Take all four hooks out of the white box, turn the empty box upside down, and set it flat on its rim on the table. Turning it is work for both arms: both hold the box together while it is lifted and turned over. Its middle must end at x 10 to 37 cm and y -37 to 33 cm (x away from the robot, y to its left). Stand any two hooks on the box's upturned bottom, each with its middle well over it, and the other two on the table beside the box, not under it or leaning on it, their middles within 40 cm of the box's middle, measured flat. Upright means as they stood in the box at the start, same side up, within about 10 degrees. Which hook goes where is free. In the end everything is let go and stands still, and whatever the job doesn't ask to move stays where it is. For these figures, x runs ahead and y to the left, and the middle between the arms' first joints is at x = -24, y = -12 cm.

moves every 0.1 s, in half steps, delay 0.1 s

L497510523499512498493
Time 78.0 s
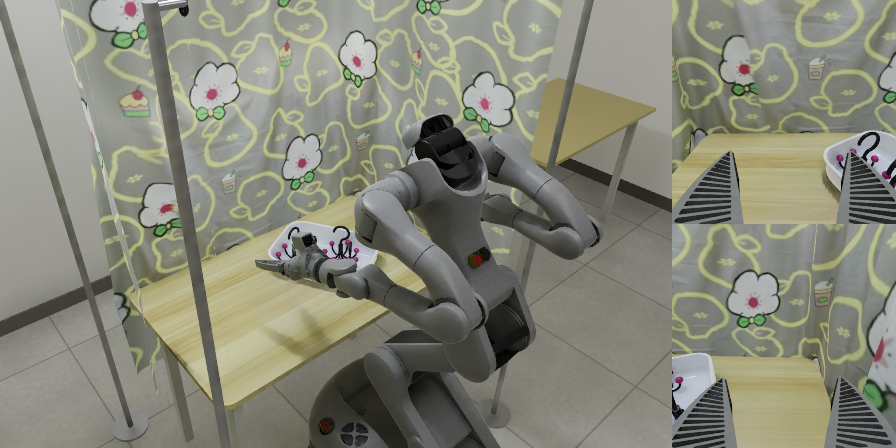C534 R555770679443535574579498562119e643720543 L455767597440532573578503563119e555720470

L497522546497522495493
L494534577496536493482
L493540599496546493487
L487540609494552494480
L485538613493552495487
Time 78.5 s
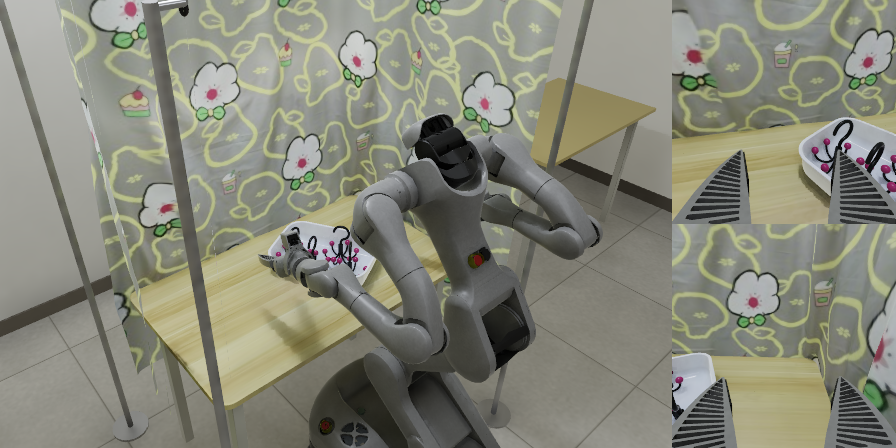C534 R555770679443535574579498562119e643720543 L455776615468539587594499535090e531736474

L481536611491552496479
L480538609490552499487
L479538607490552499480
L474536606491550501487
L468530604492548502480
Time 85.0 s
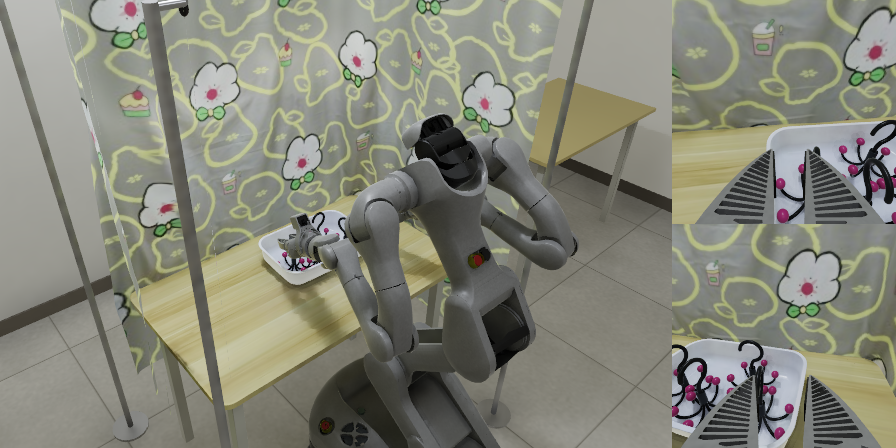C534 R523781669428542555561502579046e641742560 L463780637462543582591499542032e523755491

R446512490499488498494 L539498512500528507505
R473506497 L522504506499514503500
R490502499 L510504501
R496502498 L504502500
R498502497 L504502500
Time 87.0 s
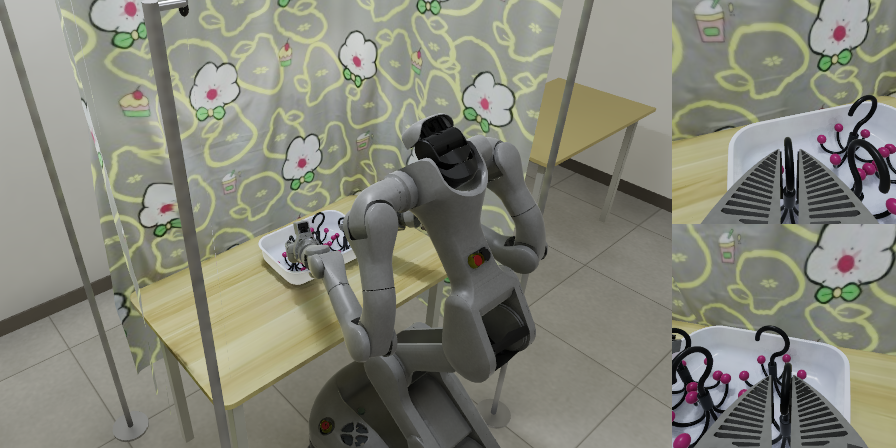C534 R506796672425544550556502583010e630756573 L465793649471542586595502531009e512756494

R502494508503502501491 L496498500498500501491
R501494506503502501491 L497498499498500501491
R501496506503502501491 L497498499501498502491
R502472508 L505472493
R504446511 L512450484
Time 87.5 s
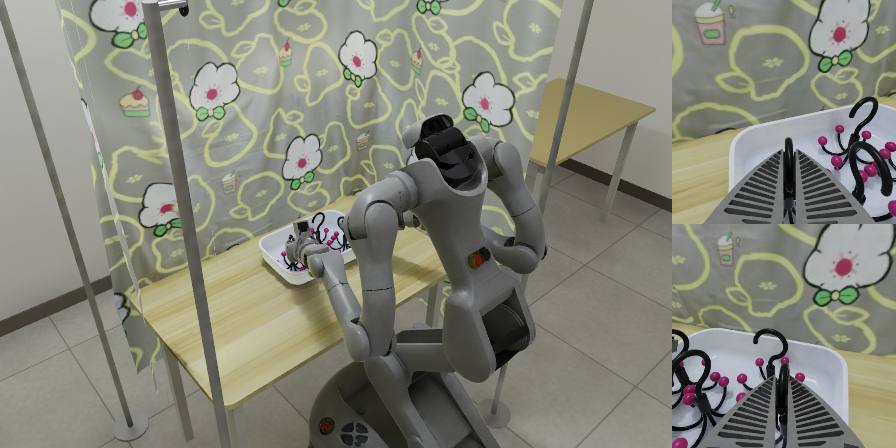C534 R506793673425543551557502582010e629757574 L465791648471541586595502531009e512757495

R503412510 L509416488
R503392505 L503394494
R499404503 L498400501
R498422501 L495418503
R498458501 L497454502
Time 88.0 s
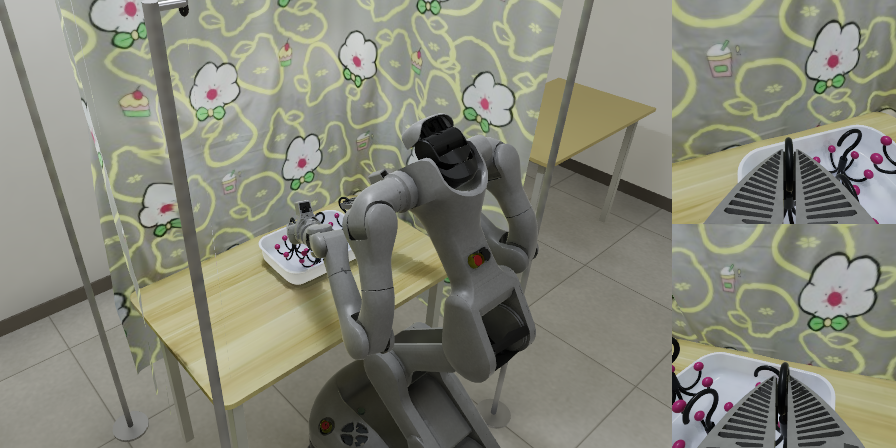C534 R507772674426543551557502582010e625760578 L466771646471542586595502531009e511758498

R498484501 L497478502
L498496501
hold
hold
R509500523500504500491 L474498492500494500491
R520500546500510500491 L453498486500488500491
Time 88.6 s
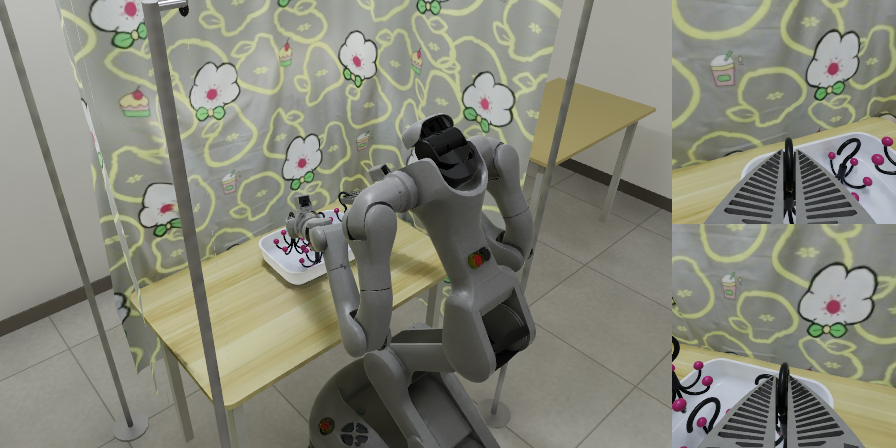C534 R507770676426543552558502582010e621762581 L464768646469541586594502533009e510760501

R536500581500520500491 L420500475500478500491
R545500601500526500491 L395502466500472500491
R551498616500528500491 L383502462499470498491
R552498618500528500491 L381502463499468498491
R552498618500528500491 L379500464500468500491
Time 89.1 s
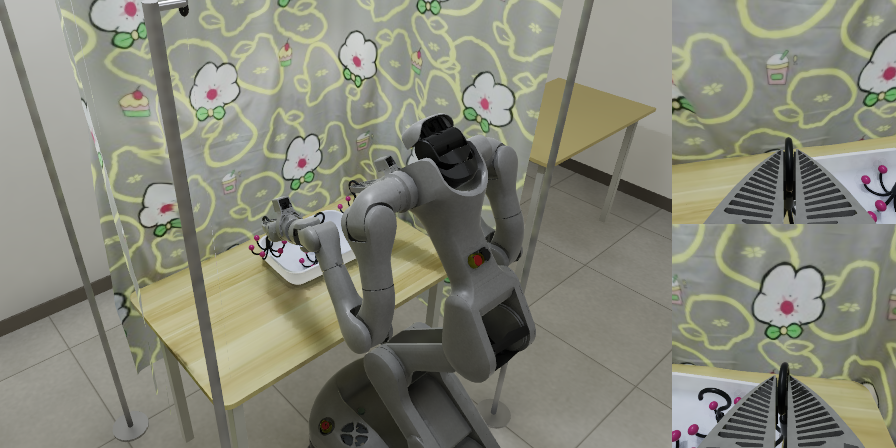C534 R518771700438543565573501568010e611764586 L439768638451542576585502553009e512762507

R552498618500530500491 L382500464500468500491e487512542
R552504618500530500491 L382510464500468500491
R550512617501528502491 L386518467500470500491
R537552587501520502491 L416556475500478500491
R523586559501514502491 L445590486500486500491
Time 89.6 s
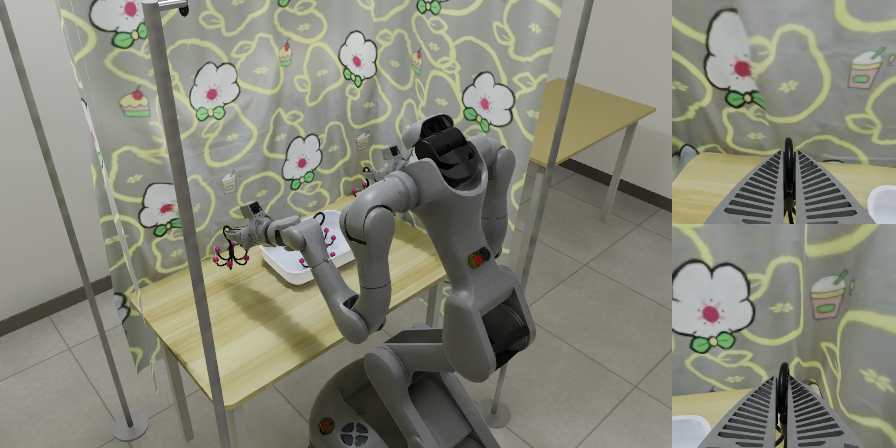C534 R529775727454543578586502550010e600766593 L412772630433541562569502573009e511765514

R515600526499508498491 L476604491500494500491
R511594507 L495594496
R508566502 L505568497
R508546502 L505548497
R506522503500500500523 L503524501499500498523
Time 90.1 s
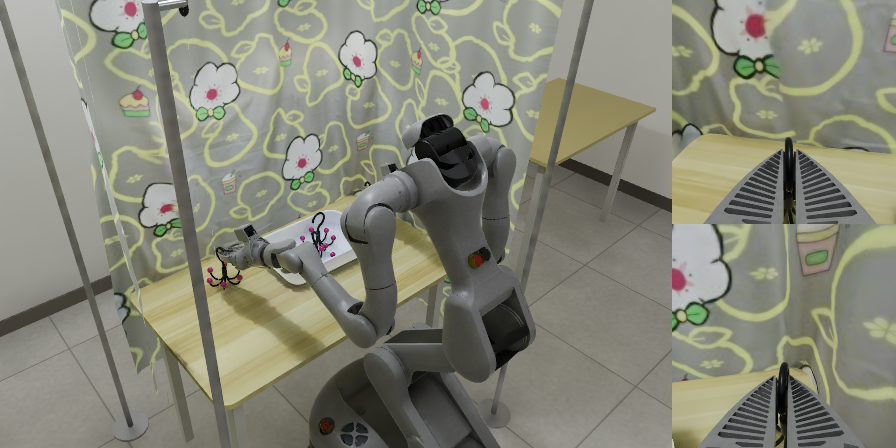C534 R530794730456543579588501548010e601765588 L408791629431541560566502575009e515764511

R506510503500500500523 L503512501499500498523
R504502502501500502519 L503506501500500500519
L503504501
R504502500 L503504501
L503504501
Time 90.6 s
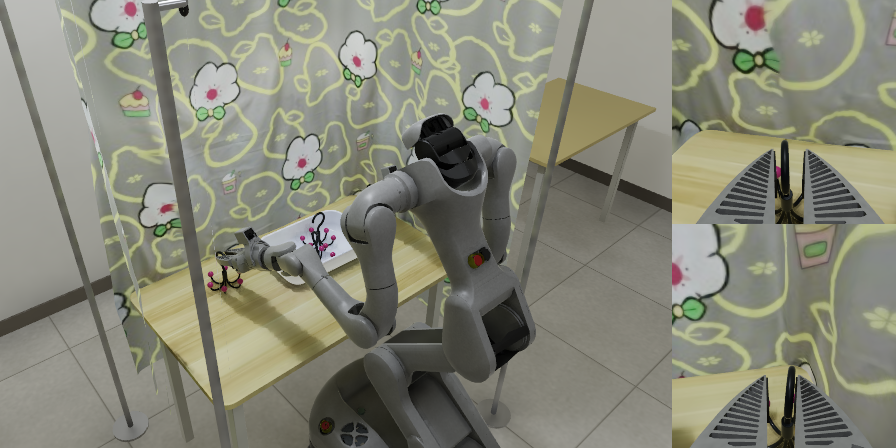C534 R531795730456543579588501548031e601765588 L408792629431541560566502575030e516764511

L503504501
hold
hold
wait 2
R505482493 L508478493
R507462484 L515456486
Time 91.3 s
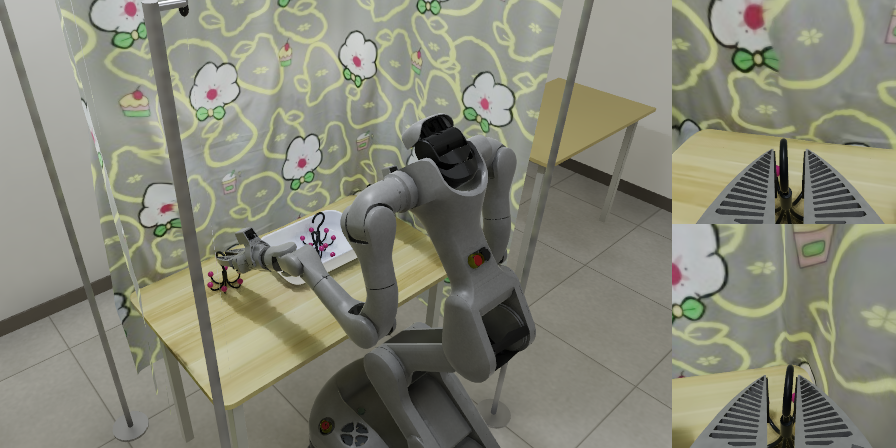C534 R532794730456542579588501548031e602765587 L409792629431542560566502575030e516764509

R500446461499496498505 L546440487500510500505
R489438442499492498505 L572438493500518500505
R459460426499486498513 L601462511498532501509
R437488419499480498512 L616488525497540499507
R430502416499478498517 L621500529497542499510
